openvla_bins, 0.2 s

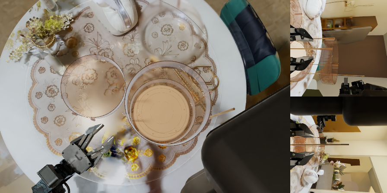R 242 65 576, -96 -28 5, 29 -94 18, 39. L -112 105 677, 73 -67 12, 69 72 -13, 40. Camera 887, 0 -18 -98

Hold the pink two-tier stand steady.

done
